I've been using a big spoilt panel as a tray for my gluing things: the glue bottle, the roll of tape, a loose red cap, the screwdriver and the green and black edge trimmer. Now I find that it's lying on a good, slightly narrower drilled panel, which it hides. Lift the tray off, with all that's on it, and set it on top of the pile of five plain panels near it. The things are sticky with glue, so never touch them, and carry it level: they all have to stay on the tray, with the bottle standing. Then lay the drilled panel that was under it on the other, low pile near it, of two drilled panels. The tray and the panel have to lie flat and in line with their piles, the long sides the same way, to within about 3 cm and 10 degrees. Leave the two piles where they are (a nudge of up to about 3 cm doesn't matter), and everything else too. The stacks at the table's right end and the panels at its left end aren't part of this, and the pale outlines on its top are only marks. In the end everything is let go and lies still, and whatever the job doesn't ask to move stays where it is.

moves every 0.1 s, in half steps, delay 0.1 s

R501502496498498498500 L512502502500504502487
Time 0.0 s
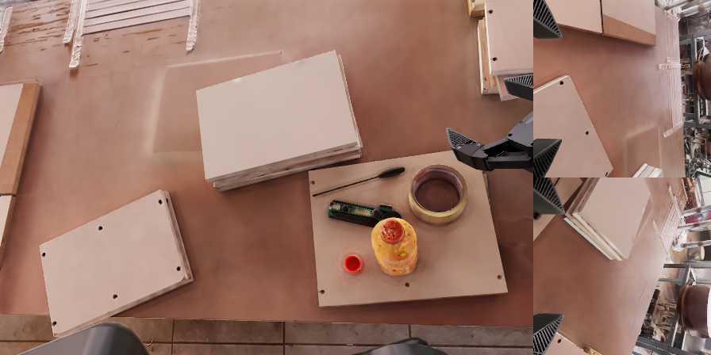C565 R527677336448555565579502561103e551654212 L317681281510561579599501486103e378673191

R503506494499496496500 L524504502499506504487
R505508493499494496500 L532506504499508504489e499494461
R506510491497494495500 L532506504497508504495e493490452
R506510491497494495500 L529510497495508505500
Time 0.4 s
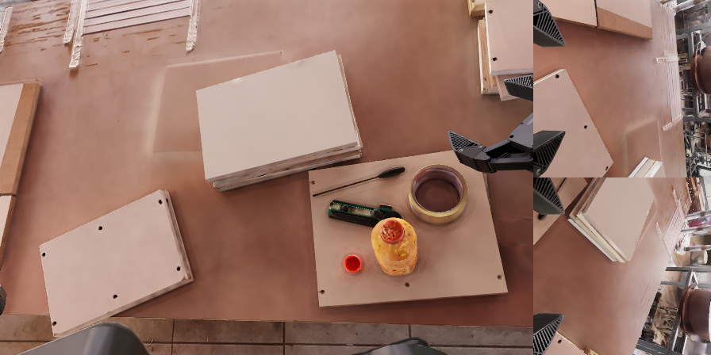C565 R528678335447556564577500564103e552653212 L321681282512561579598504482091e379672188

R504510491497494495500 L530506502497508506500
R506510491497496495500 L532506502499508504500e495488462
R505508493499496496500 L526504503499506504500e490486457
R506508491498494498500 L525510497495506505487
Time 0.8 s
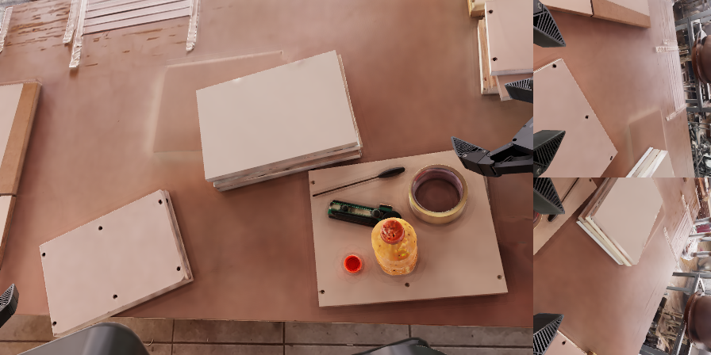C565 R529679333447559561575499567103e554651212 L327682282514562577597507477090e378671182

R506510491496494497500 L530506502497508506487
R508510491497496495500 L530506504499508504490
R506508491497496493500 L530506504499508504500e491486470
R506508491497494495500 L530506502497506504500e486484465
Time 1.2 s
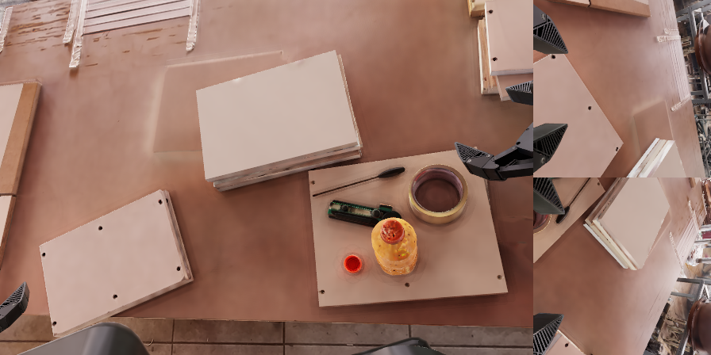C565 R529681332446561558572498569103e556649211 L333683283516563576596509472078e378669178

R504508491499494496500 L531508498495508505500
R508510491499496496500 L532506502497508506500
R505508493497496495500 L526504503499506504500
R505508493497494495500 L526504503499508504487e488486477
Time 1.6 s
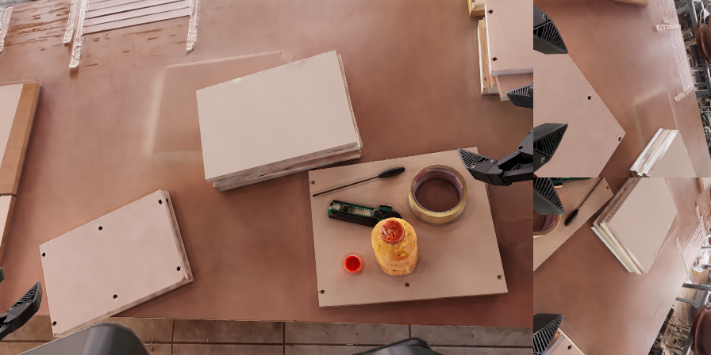C565 R530682330446563555569497572103e557648211 L338684283517565574594512468078e377667173

R506508491497494495500 L528506503499508504487e485484473
R506510491497496495500 L531506500497508506490
R506508491499494496500 L532506502497508506500
R506510491499494496500 L530506504499508506500
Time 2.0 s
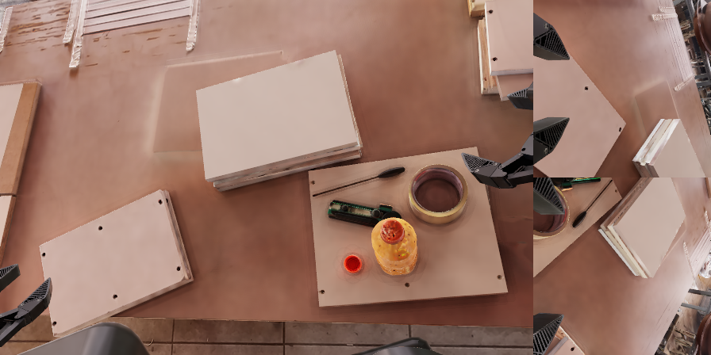C565 R531683329445566552566495575103e559646211 L344685284519566573592515463066e375665169

R506510491497496495500 L530506504499508504500
R504510491497494495500 L530504502497508504500e485488483
R503508492497494495500 L526502503499506504500e481486484
R506510491496496497500 L526504501499508506486
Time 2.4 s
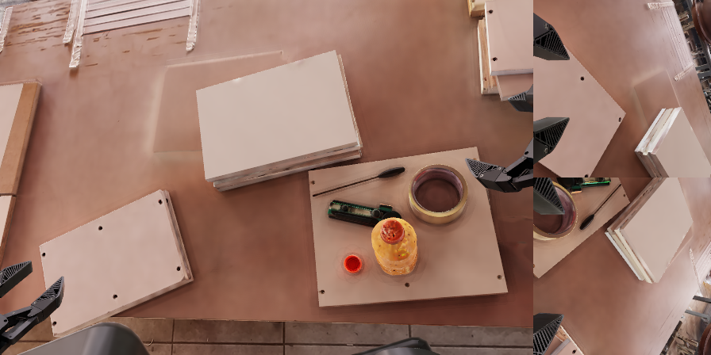C565 R532685328446568549563494577103e560644211 L349686285520567571589517459066e374664167

R504510491497494495500 L530508502497508504486
R506510491497494495500 L530506504497508504490
R504508491497494495500 L530504504499508506500
R504510491497496495500 L530504504499508506500
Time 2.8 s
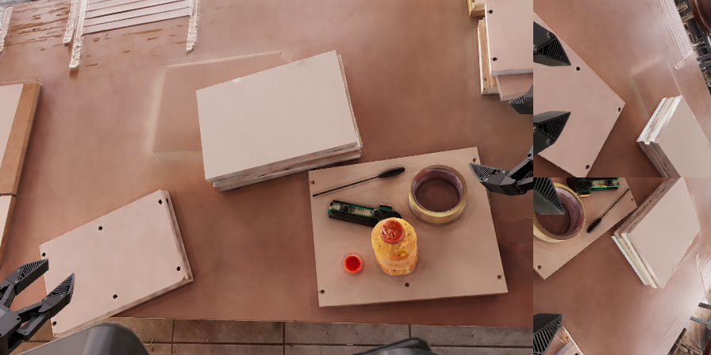C565 R533686326446571546559494580103e562642212 L355687286521569569586520453053e372662166

R504510491497494495500 L532504502497508504500
R504510489497494495500 L530504502499508504500
R504510491 L526504503499506504500
R504510491498496498500 L526504503497506504486
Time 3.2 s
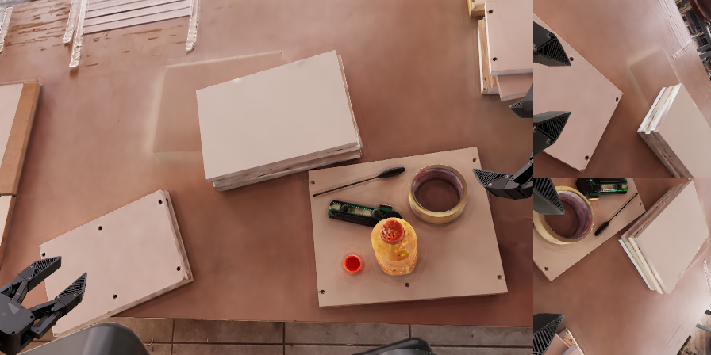C565 R533687325447573543557493582103e563641212 L360688286523570568583522449053e371662165

R504510491497494495500 L528504503499508506486
R504510491497494495500 L529502505499508506490
R504508491497494495500 L532504504499508504500
R506512489497494495500 L531502506499508504500
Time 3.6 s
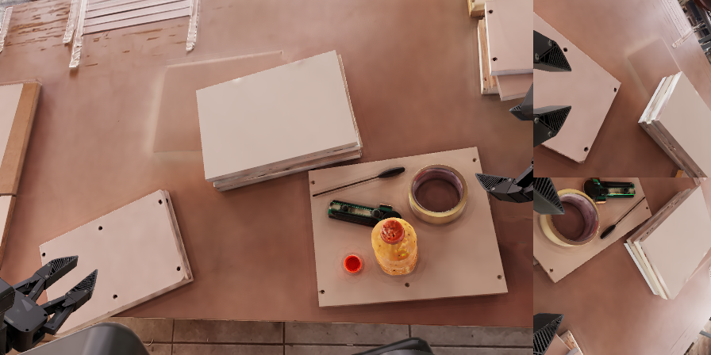C565 R534689323447574541554492584103e564640212 L366689287524572565580524445040e369661165

R504510491497494495500 L532504504499508506500
R504510491497494495500 L532502504499508506500
R503508492498494498500 L526502503499508504500
R504510491496496497500 L524502504499508504486
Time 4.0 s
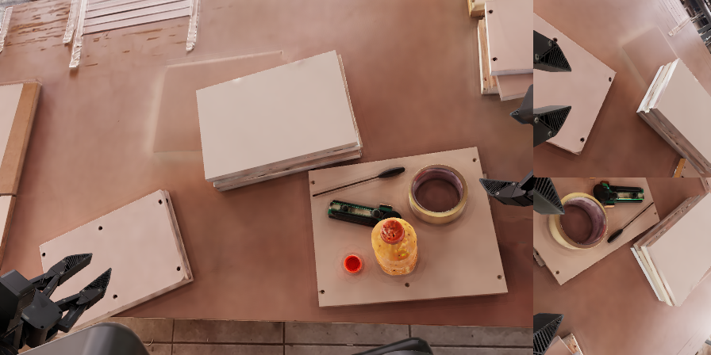C565 R535690322448576538550492586103e565638212 L372690287525573563576526441040e367661166

R504512489497496495500 L526502505499506504486e498504510
R504510489497494495500 L529502505499508504490e500506512
R502510488497494495500 L534502504499508504500
R504510491497494495500 L532502504499508504500
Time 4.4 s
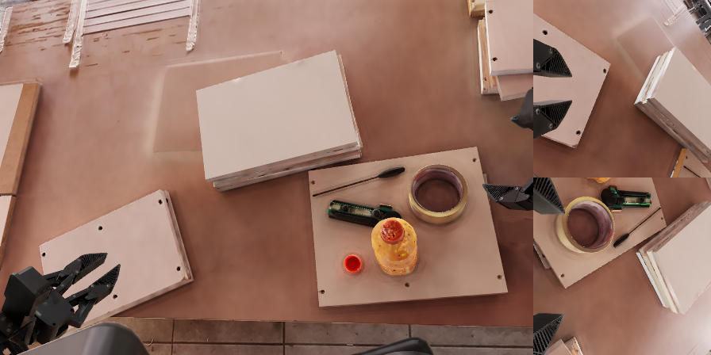C565 R536692320449578535546491588103e565637212 L377691288525575562573528437027e366661168

R504510491497494495500 L534502504499508504500
R506510491497494495500 L529502505499508504500
R504508491496494497500 L526502505499508504500
R504508491496494497500 L524502504499506504487
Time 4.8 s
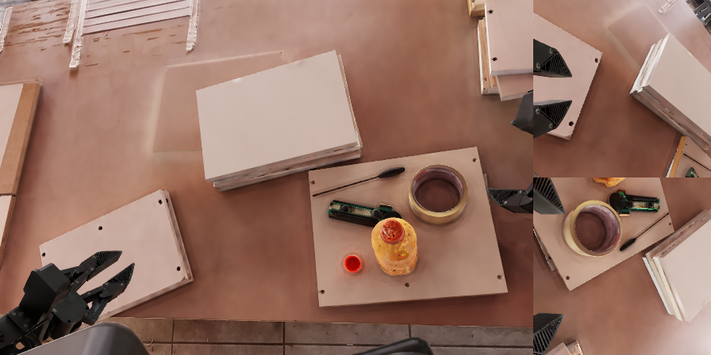C565 R537693319450581531542492590103e567635213 L383692289526576559568529433026e363661171

R504510491497494495500 L528502505499506504487
R504510491497496495500 L531502506499508504490
R504510489497494495500 L531502506499508506500e501510518
R504510489499494496500 L530502504499508506500e505510519
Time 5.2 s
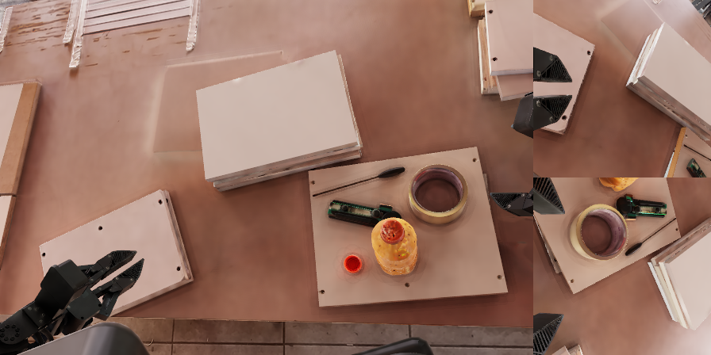C565 R537694317451582528539492592103e567634214 L388693289526577558564531430014e361662173

R504510491497494495500 L536504505500508502500
R504510489497494495500 L532504504499508504500
R504508491499496496500 L524504502497506504500
R506510491496496497500 L524504504497506504486
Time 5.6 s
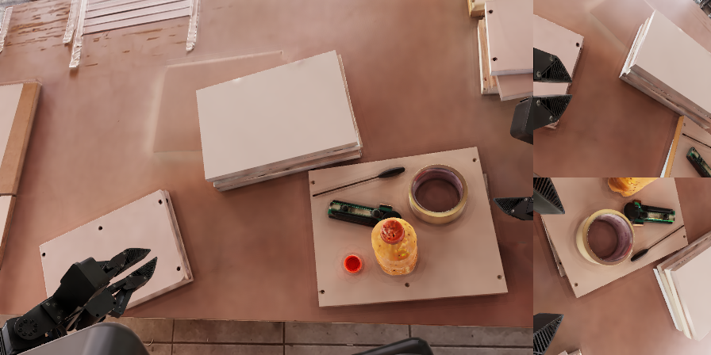C565 R538696316452584526535491593103e568633214 L394693290527579556559532426014e361663177

R504508491497494495500 L525504507499508504486
R504510491497494495500 L529504505499508504493e507510520
R502510488497494495500 L530506504499508506500e509510520
R506510491497494495500 L536504505499508504500
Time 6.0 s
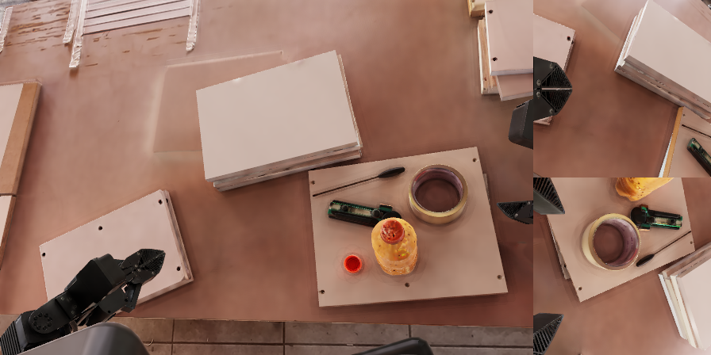C565 R539697315454586523531492595103e569632214 L399694291526580554555533423000e361665182

R504510491497494495500 L531504506499508504500
R504510489497494495500 L531504506500508502500
R504508491 L526504505498506502500
R504508491496496497500 L526502505497506504500
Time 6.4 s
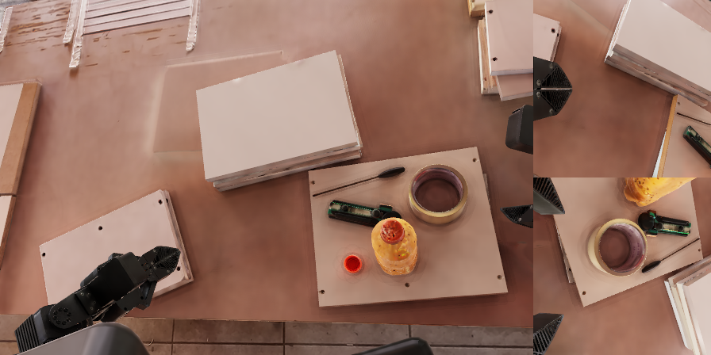C565 R540698313456587520527492596103e569631215 L405695291527581551549534420000e362666186

R504510489497494495500 L528502505499506504500
R504510489497494495500 L531504506499508504500
R506510489497494495500 L531504506499508504500
R506510491497494495500 L531502506499508504500e518510522
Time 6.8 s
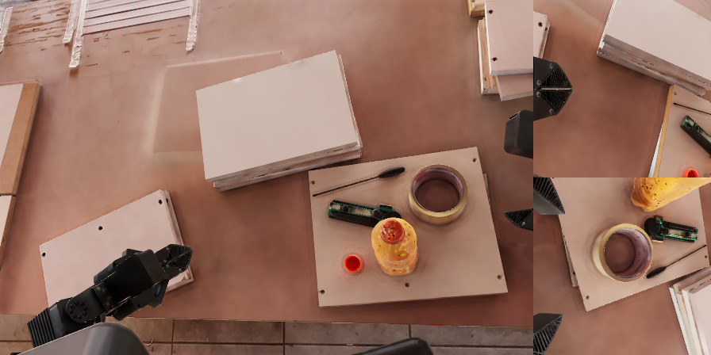C565 R541700311458589517523492597103e570630216 L411696292527583549544535417000e363668192

R504510491497494495500 L532504504499508504500
R504510489497494495500 L533504506499508504500
R504508491 L526504505500506502500
R504508491496496497500 L526502505500506502500
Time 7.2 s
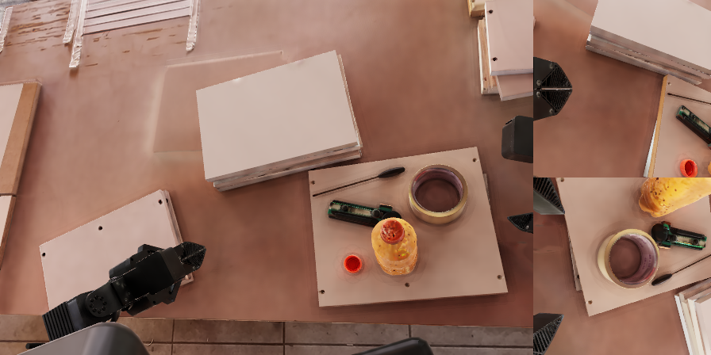C565 R542701310460590514519493598103e571629216 L416697292527584547539535415000e366670195

R504508489497494495500 L528504505499506504500
R504510489497494495500 L533504506499508504500
R504510489497494495500 L534502504497508504500
R504510489497494495500 L531502506499508504500
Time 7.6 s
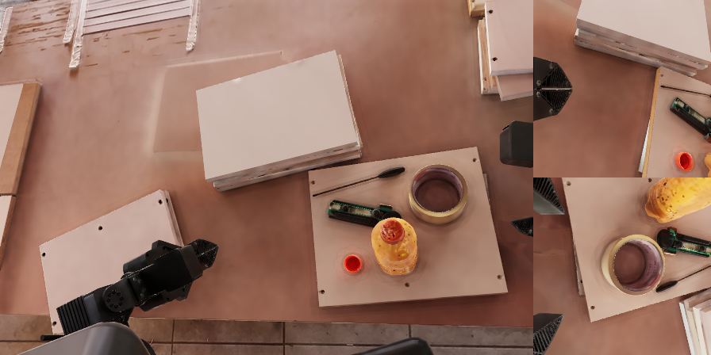C565 R542702309462592512515494599103e571628217 L421698293527585545534535413000e368671199

R504510489497494495500 L533502508499508504500
R506510489497494495500 L531504506499508506500
R504508491499496496500 L528502505499506504500
R504508491499496496500 L528502503500506502500
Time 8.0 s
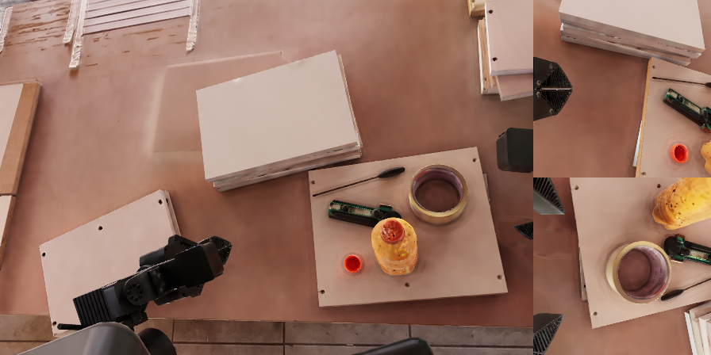C565 R543704307464593509511495599103e572627217 L427699294526587543528535411000e372672204

R502508490496494497500 L528502505499508504500
R504508491496494497500 L532504504499508506500e508500532
R506508491497494495500 L531502506499508504500e508500534
R506510489497494495500 L531502506499508504500
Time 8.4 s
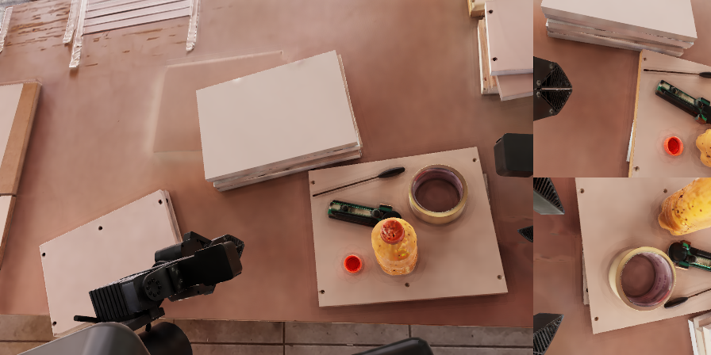C565 R544705306466594507507495600103e572626218 L432700294525588541523535409000e374672208

R504510489497494495500 L529502507499508504500
R504510489497496495500 L531502506499508504500
R504508491497496495500 L526502505499506504500
R502506490496494497500 L526502503499506504500e505496529
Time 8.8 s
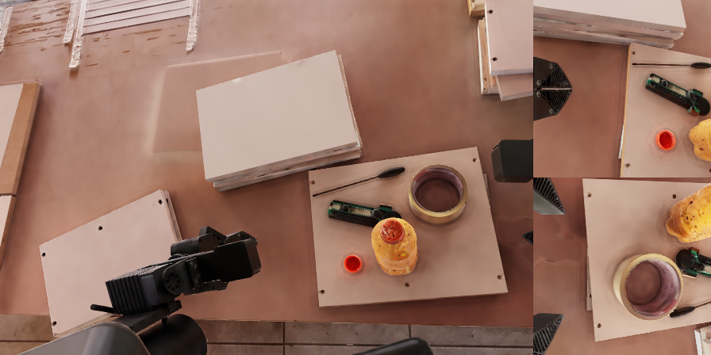C565 R545706305469595504504497600103e573625218 L438701295525589539517535408000e377672213

R502506490498494498500 L524502504499506504500e500494531
R503508492499496496500 L519500506499506504500
R503506492 L518500503
R501504494498498498500 L518500503500504502500
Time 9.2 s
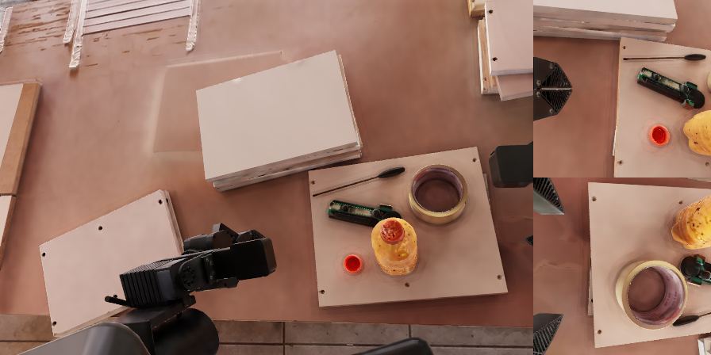C565 R546707303471596503501497600103e573624219 L442701296524590537513535407000e378672217

R501504494 L518502503e500494522
R501504494498496498500 L516502503500504502500e495492526
R501506494 L511500504
R501506494 L509500504500504502500
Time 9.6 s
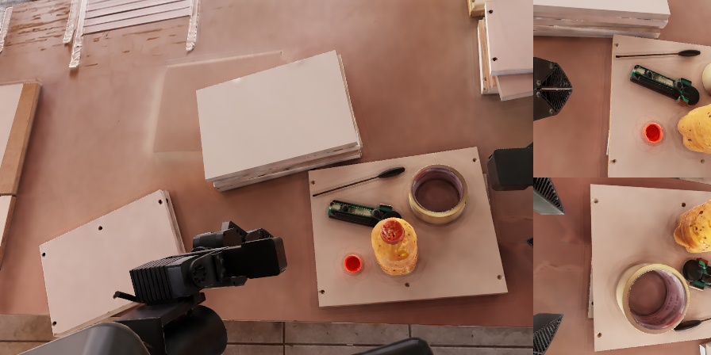C565 R546708303473596502499498600103e573624219 L445702296523590536510534407000e379671221

R503504494498498498500 L512500502
R503504494 L512500502
R501504496498498498500 L512502500500504502500e496492524
R501504496 L510502500e493490529
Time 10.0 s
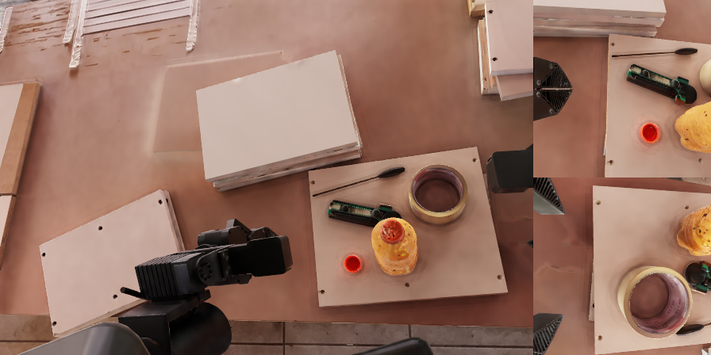C565 R546709302474597501498498600103e573623219 L447702296524591535509534406000e379671222

R501504494498498500500 L507500505
R501504494498498500500 L508500503502502502500
R501504494498498498500 L510500502
R501504494 L510500502500504502500e498492524
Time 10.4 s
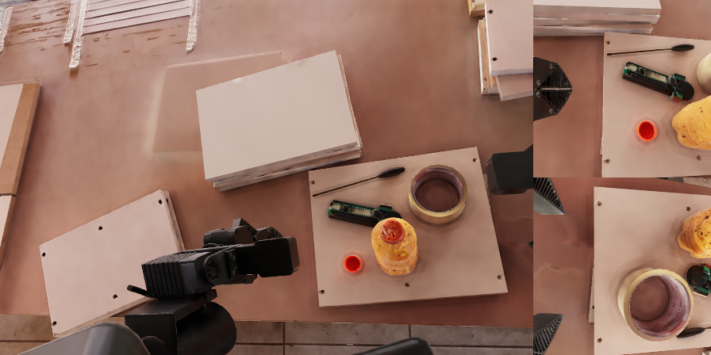C565 R547709302475597500497499600103e573623219 L449702296523591535506534406000e379669227

R501504494498498500500 L512502502e497488528
R501504496 L505498507
R501502496
hold
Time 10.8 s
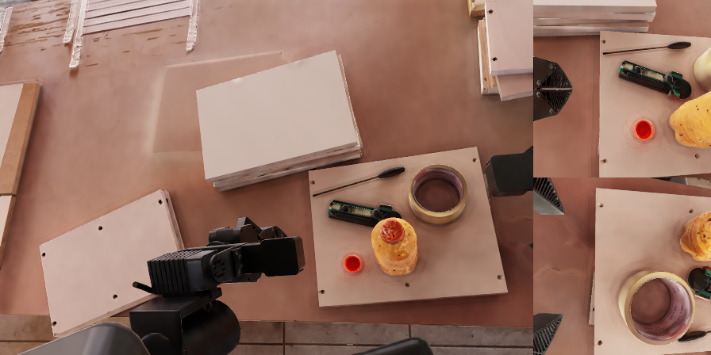C565 R547709301475597500496499600103e574623220 L450702297523591534505534406000e379668229

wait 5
R498512500498498498500 L504510499
R496524499 L506520499
R496530501 L509526498
R496530501 L509524498
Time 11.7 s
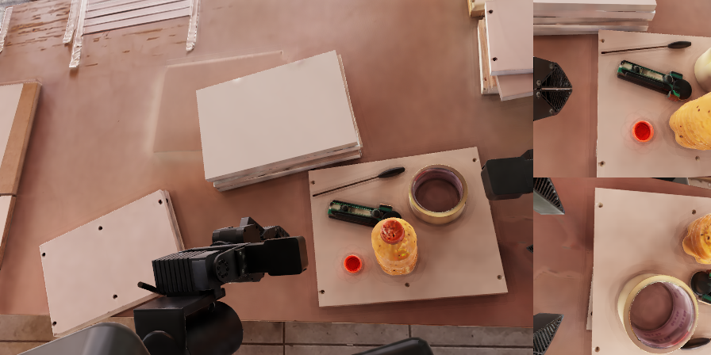C565 R546713301476597498495500600103e574623221 L451705297523591535505534406000e379669229

R496528501 L509524498e502500502
R494528501 L509524498e501498504
R495528503 L506522499
R498520502 L502516500
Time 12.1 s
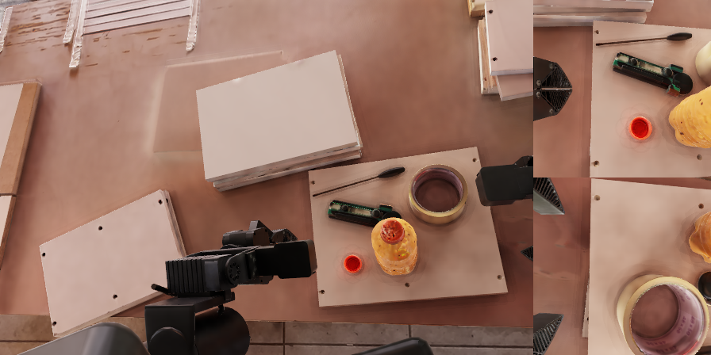C565 R545718300476597498495500600103e574623223 L453709297523591535505534406000e380669228

R498520502 L507518497
R495524503 L508522499
R495528503 L509526498
R495528503 L506524499
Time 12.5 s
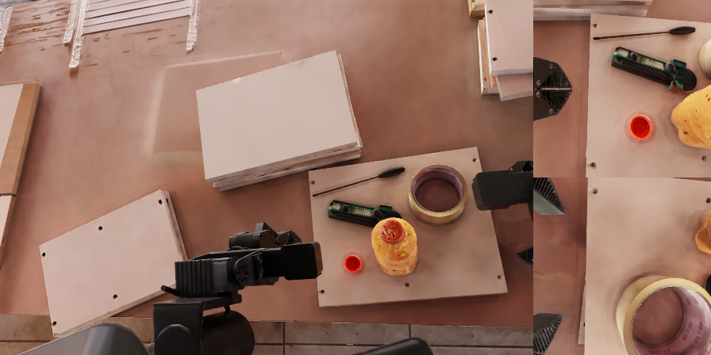C565 R544723300476597498495500600103e574624225 L454713297523591535505534406000e381670227

R496528501 L508524499
R496528501 L508524499
R495528503 L508524499
R493520503 L506516499e503498507
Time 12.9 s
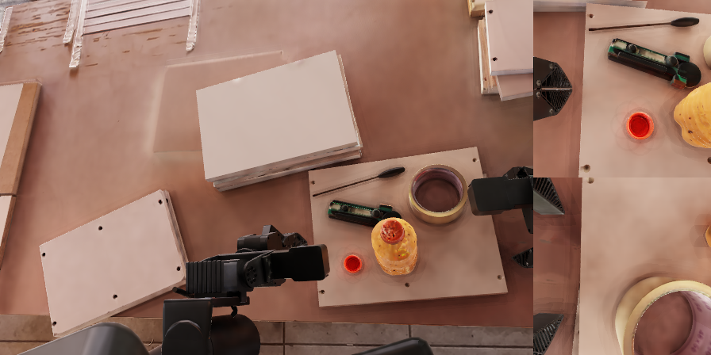C565 R543730300476597498495501600103e573625227 L456719297523591534505534406000e382670225

R491512502 L508508499e502496513
R491508504 L508502503
R489508504 L508502501
R493506505 L512502500
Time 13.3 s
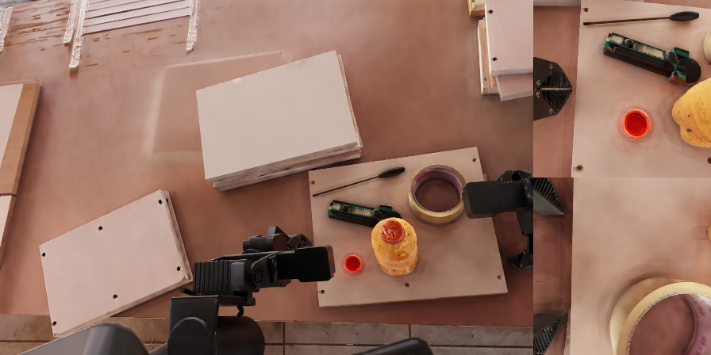C565 R542732300476597498495501600103e573626228 L457720297523591534505534406000e383670226

R493502503 L516500499
R496504501 L520498500
R496504499 L525496498500504500500
R491502496500498502500 L527494495
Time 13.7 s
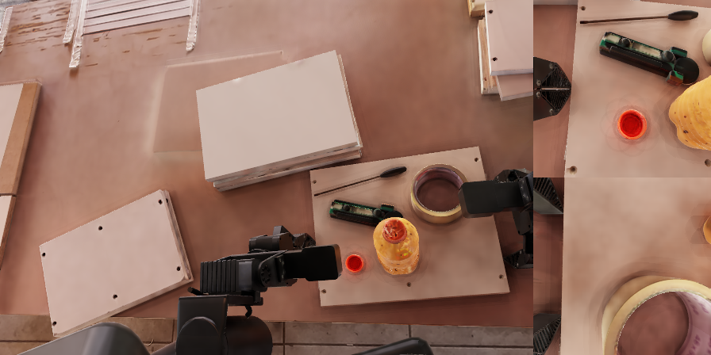C565 R541732301476597499495500600104e573627229 L460721297522591534505534406000e385670227

R487500495499498504500 L527492495500504498500
R481500494499496506500 L534490494501506496500
R475498493499496506500 L540488491499508494500
R471490493499496516500 L536488490499508494500
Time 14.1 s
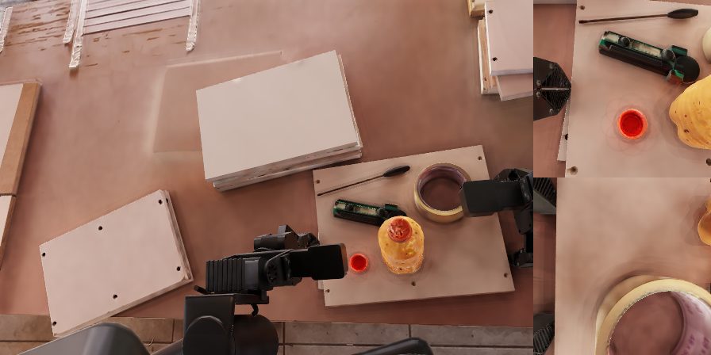C565 R541732301476597499495500600104e573627229 L461721297521592534505534406000e387670228

R465482493498496524500 L534488490501508496500
R464476497499496528500 L535486488501508496500
R461472503503494529500 L533486488501508494500
R457476504502494523500 L523488488501508494500
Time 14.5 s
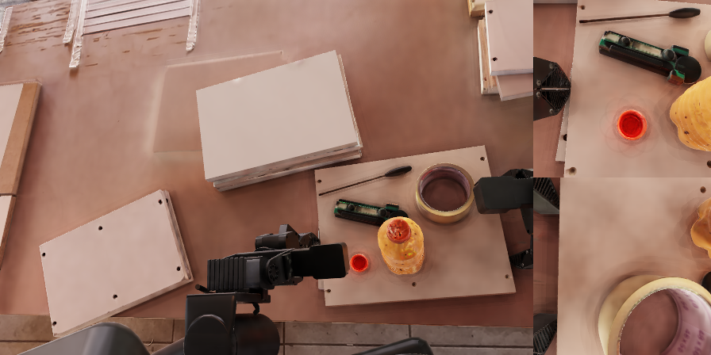C565 R540730300463593497495501600104e573627228 L461721297521592534505534406000e387670228

R455480504501494514500 L514488488501506496500e489498504
R457484502502496511500 L516488491501506496500e493496507
R459482503504496511500 L514488490501508496500
R457482502504496511500 L510488492501506496500
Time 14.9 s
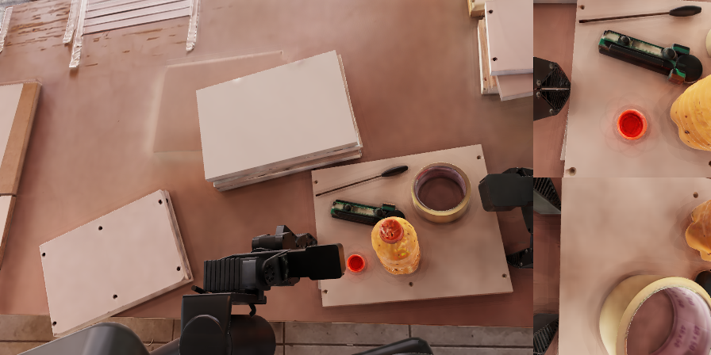C565 R538729300460592497495501600104e572628228 L460721297521592534505534406000e385670228

R461482503502496511500 L510488492501506496500
R463484503502496511500 L509488494501506496500
R465484504502496509500 L509488494501506496500
R465486504502496509500 L509488494501504496500
